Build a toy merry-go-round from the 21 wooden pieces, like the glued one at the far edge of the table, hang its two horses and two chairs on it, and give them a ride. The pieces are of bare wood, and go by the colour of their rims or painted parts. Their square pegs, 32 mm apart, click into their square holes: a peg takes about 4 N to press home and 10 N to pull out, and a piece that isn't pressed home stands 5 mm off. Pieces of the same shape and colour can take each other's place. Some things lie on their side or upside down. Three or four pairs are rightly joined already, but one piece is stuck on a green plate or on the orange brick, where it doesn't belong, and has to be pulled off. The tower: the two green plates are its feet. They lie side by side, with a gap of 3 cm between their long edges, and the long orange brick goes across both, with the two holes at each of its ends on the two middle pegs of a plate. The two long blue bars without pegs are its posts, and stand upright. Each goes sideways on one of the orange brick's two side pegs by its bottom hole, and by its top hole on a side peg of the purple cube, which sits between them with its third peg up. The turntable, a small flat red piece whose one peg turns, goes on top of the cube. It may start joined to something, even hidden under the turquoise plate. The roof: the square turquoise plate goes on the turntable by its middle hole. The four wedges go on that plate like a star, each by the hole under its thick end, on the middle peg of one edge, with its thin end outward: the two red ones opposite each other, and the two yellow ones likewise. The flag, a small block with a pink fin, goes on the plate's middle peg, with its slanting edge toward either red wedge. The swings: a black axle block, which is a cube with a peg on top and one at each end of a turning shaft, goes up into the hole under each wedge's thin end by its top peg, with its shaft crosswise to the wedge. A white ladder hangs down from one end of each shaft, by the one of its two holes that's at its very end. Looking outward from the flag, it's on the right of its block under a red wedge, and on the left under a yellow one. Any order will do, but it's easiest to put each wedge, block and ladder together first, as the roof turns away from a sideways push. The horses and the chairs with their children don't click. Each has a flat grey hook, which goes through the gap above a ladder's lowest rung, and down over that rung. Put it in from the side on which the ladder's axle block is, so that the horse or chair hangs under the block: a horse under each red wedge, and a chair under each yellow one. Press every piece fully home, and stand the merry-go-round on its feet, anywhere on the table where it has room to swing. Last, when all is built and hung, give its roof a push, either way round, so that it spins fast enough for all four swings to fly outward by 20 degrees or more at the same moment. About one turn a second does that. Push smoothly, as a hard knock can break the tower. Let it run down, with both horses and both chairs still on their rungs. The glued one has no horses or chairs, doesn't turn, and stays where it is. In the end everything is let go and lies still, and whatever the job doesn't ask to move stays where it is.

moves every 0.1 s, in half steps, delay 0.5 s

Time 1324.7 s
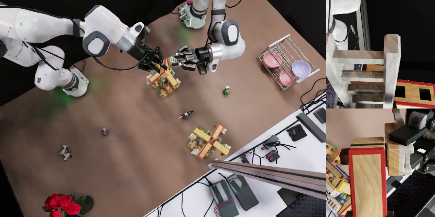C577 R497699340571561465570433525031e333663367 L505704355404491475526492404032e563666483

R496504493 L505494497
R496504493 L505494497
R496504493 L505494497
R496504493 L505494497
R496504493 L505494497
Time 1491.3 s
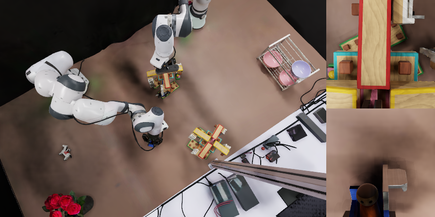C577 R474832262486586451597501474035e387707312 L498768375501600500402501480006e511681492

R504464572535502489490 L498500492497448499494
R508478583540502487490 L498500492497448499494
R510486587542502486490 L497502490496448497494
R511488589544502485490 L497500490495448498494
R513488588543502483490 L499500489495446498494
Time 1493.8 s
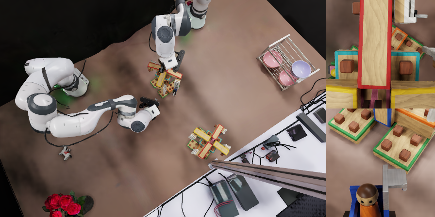C577 R477820334517581557595502468035e359714293 L498768375499600502464502407006e503689493

R529486548533506486490 L499500494
R529486544531506487490 L499500494
R529488530528508488490 L499500494
R526488525524508490490 L499500494
R525488519522508491490 L499502494
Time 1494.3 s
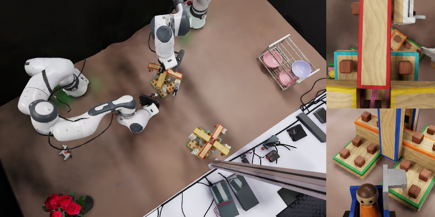C577 R478820345522569569594502467035e356723289 L498768375501600502465502406006e501691493

R522488518521506492490 L498502496
R522488518520506490490
R522488518518506491490
R522490518518506491490
R521490514518506491490
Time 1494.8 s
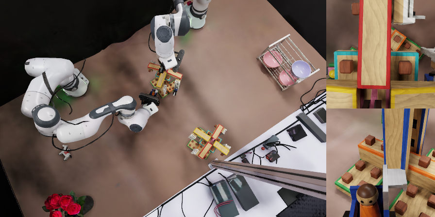C577 R479819352525559577594503467035e355731287 L498768374501600501465501406006e501691493

R522490509516506492490
R521490503513506494490e499524498
R520490499511506495490e501520497 L499502503
R519492497509506496490 L500502504
R519494497509506496490 L500502504
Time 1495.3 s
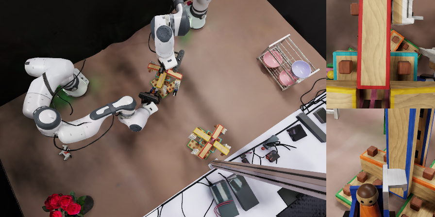C577 R479819356527554580594503467035e354735286 L498767374500600500465500406006e501691493

R516496496507504496490 L500502504
R513498498505502497490 L500502504
R510500497 L500502504
R510500497 L500502504
R505500497 L500502504
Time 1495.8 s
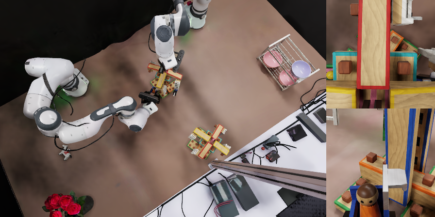C577 R480818357528551581594502466035e354737286 L498767373501600500465500406006e501691493

L500502504
L500502504
L500502504
L500502504
R496502502 L500502504
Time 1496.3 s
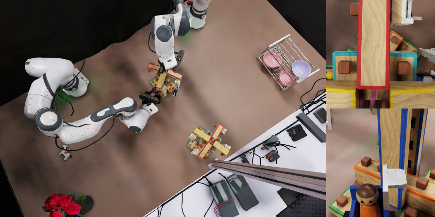C577 R482818357531548582593502464035e354739286 L498767373501600499465500406006e501691493

R496502502 L500502504
L500502504
L500502504
L500502504
L498502505
R509502500503498501490 L498502505
R517502503509498500490 L498502505
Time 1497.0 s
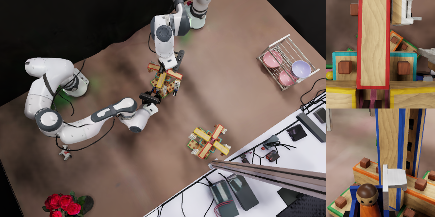C577 R482817357531548582593502464035e354740286 L498767373501600499465500406006e501691493

R524502499510498502490 L498502505
R532502497511498499490 L498502505
R528502497510500497490 L498502505
R528502497508500498490e522512504 L498502505
R523500497508502498490e521506505 L498502505
R521502496 L498502505
R517508494 L498502505
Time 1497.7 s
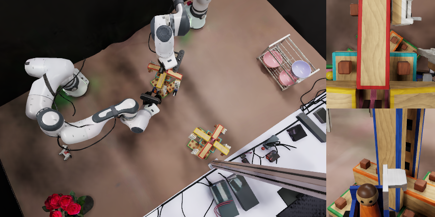C577 R483817356528547584594503466035e356740286 L498767373501600499465500406006e501691493

R513512494 L498502505
R511512495 L498502505
R509512496e516494505 L498502505
R507512496e513492504 L498502505
R504514496 L498502505
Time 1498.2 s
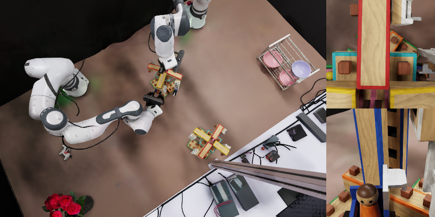C577 R488816356529543585594504466035e359741287 L498767373501600499465500406006e501691493

R501514493 L498502505
R499514494 L498502505
R495512494 L498502505
R495512494 L498502505
R493512495 L498502505
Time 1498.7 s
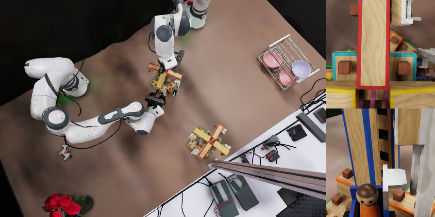C577 R490816356529542586594504466035e362741288 L498767373501600499465500406006e501691493

R493512495 L498502505
R494512496 L498502505
R495508498 L498502505
R496504497 L498502505
L498502505
L498502505
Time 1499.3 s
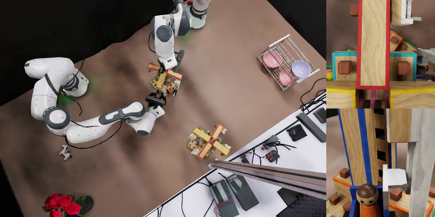C577 R491816355530542586594504466035e362741288 L498767373501600499465500406006e501691493

L498502505
L498502505
L498502505
L498502505
L498502505
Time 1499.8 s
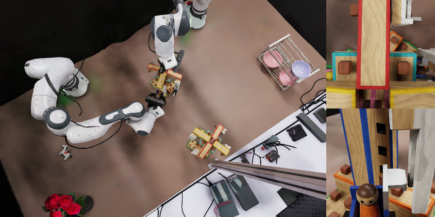C577 R490818355529542586594504466035e362741288 L498767373501600499465500406006e501691493

L498502505
L498502505
L498502505
L498502505
R502500499499500498490 L498502505
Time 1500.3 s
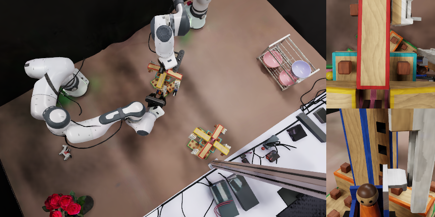C577 R490818354529543585594504466035e363740288 L498767373501600499465500406006e501691493

R504500498 L498502505
R505500497 L498502505
R507500496 L498502505
R509500496 L498502505
R509500496 L498502505
R511500495e511492504 L498502505
R513500494e513490504 L498502505
R513502494 L498502505
R512502492 L498502505
R512502492 L498502505
R512502492 L498502505
R510504493 L498502505
R510504493 L498502505
R508504494 L498502505
R506502495 L498502505
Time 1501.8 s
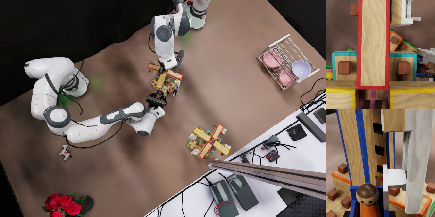C577 R492818354529543586594504466035e364739288 L498767373501600499465500406006e501691493

R504502496 L498502505
R503502496 L498502505
R503502496 L498502505
L498502505
L498502505
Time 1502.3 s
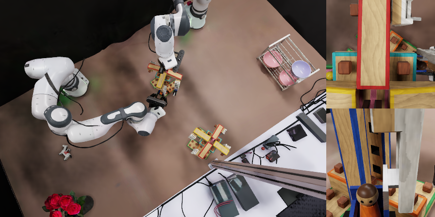C577 R493818354530543585594503466035e365739289 L498767373501600499465500406006e501691493

L498502505
L498502505
L498502505
L498502505
R497500495 L498502505
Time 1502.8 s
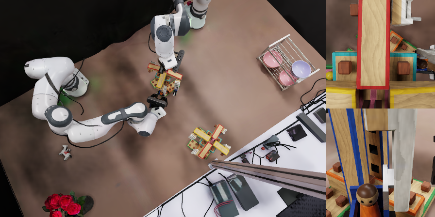C577 R493818353529543585594503466035e366739289 L498767373501600499465500406006e501691493

R496500488 L498502505
R501500488 L498502505
R504498489 L498502505
R505498493 L498502505
R505498497 L498502505
R506500499 L498502505
R506500499 L498502505
R506500499 L498502505
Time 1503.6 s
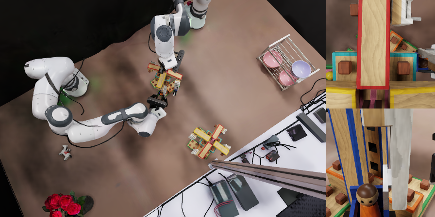C577 R493818352529544585594503466035e366739289 L498767373501600499465500406006e501691493

R504502498e505492502 L498502505
R504504498e506494504 L498502505
R504508498 L498502505
R504510498 L498502505
R502510499 L498502505
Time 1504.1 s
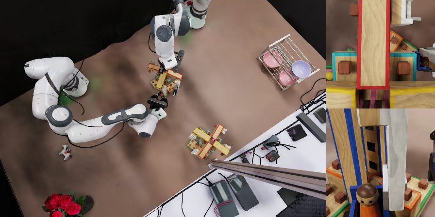C577 R494818352529544585594503467035e366739289 L498767373501600499465500406006e501691493

R502510499 L498502505
R502510499 L498502505
R502508499 L498502505
R502506499 L498502505
R503504501 L498502505
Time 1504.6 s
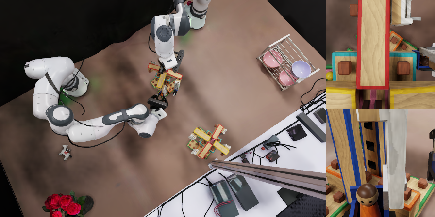C577 R494819352529543585594503467035e367739290 L498767373501600499465500406006e501691493

R503502501 L498502505
R503502501 L498502505
R503502501 L498502505
R503502501 L498502505
L498502505
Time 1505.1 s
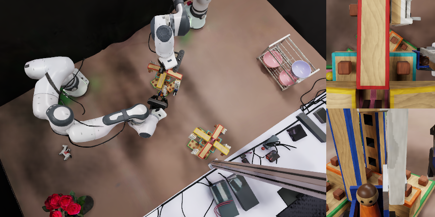C577 R494820351529544585594503467035e367739290 L498767373501600499465500406006e501691493

L498502505
L498502505
L498502505
L498502505
R502502499500502500516 L498502505503500501517
R500502500500500500517 L498502505503500501517
R500502500500500500516 L498502505503502501517
R498500501500500500512 L499500507503502501506
L499500507
R499498503 L499500507
R499498503 L499500507
R499498503 L499500507
R499498503 L499500507
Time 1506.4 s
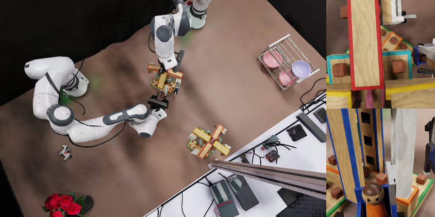C577 R494820351529544585594503466051e368739290 L498768373501600499465499406023e501691493

L499500507
L499500507
L499500507
L499500507
R495490489 L500500504
R492486479
R489484474
R487482469
R484482468
R483482470
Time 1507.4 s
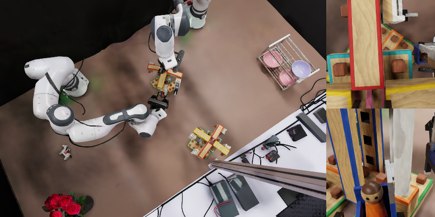C577 R494821351529544585594503466051e367739290 L497768374500600500465500406023e502691493

R484484472
R485484474
R485484474
R485486479
R487490482
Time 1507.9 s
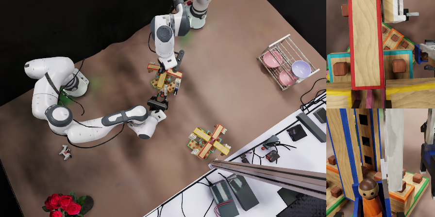C577 R494819348530543585594503465051e366739289 L497768374500600500465500407023e502690493

R487492487
R487494488
R488494490
R488494490
R490494489
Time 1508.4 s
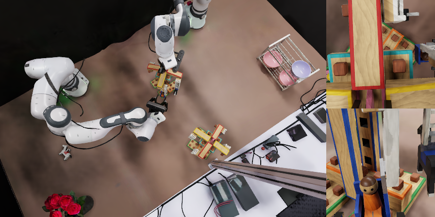C577 R493817345531543585593503465051e364738289 L497768374500600500464500407023e502690493

R491496491
R496498496
hold
hold
R500504504
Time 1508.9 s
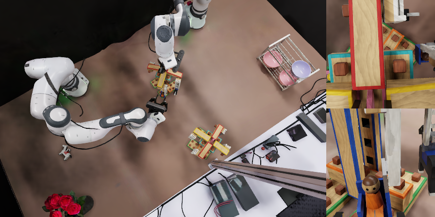C577 R492817345530543585594503465051e364738289 L497768374500600500464500407023e502690493

R500504504
R500504504
R500504504
R500504504
R500502504
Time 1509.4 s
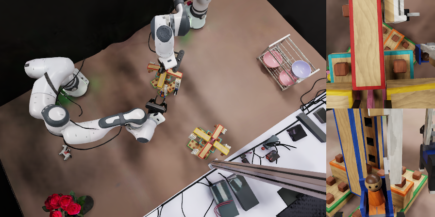C577 R491816343529544585594503466051e363736289 L497768374500600500464500407023e502690493

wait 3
R504500500
R504500500
R504500500
R504500500
R504500500
R504500500
R500496491501502502500
R496492482500504504500
R487488473499506512500
R480484465497506517500
R464480455495510525500
R454476452494510532500
R431472447491514540537
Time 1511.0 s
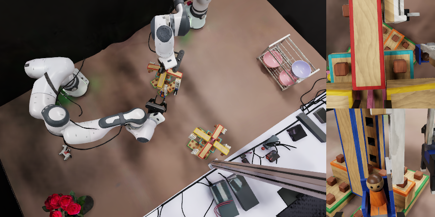C577 R491816344529544585594503466051e363736289 L497768374500600500464500407023e502690493

R413470447490514547537
R399472445490518552536
R388474446489520555523
R384478446487522555510
R383478449486524556500
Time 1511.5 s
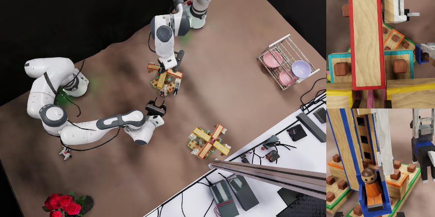C577 R490814338531546584591511460051e361733288 L497768374500600500464500407023e502690493

R384480451486526556500
R385480453487526555500
R383480453487528555500
R385478453487530555500
R384478451487532554500
